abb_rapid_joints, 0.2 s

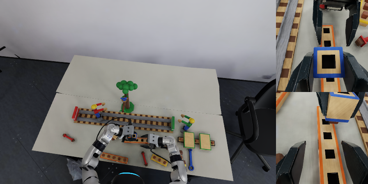R joints -48 -36 30 33 22 -9 70, 299 -42 36, 3 90 -43, 100 0 7, 48. L joints -60 35 -35 20 -17 24 -66, 316 3 63, -1 -81 -59, -100 -2 4, 31. Camera 49 -21 1073, 49 3 -87, 9 -100 1
T_ROB_R: MoveAbsJ [-48.1,-35.6,30.5,32.8,21.9,-8.8,70.0], vmax, fine, tool0;
T_ROB_R: g_MoveTo 48.2;
T_ROB_L: MoveAbsJ [-60.3,35.3,-34.9,19.6,-17.1,24.3,-65.8], vmax, fine, tool0;
T_ROB_L: g_MoveTo 31.2;

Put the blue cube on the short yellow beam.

T_ROB_R: MoveAbsJ [-38.1,-40.4,24.8,16.6,26.4,-11.2,63.3], vmax, fine, tool0;
T_ROB_R: g_MoveTo 48.4;
T_ROB_L: MoveAbsJ [-61.0,33.5,-31.9,26.9,-22.9,24.6,-71.7], vmax, fine, tool0;
T_ROB_L: g_MoveTo 0.0;
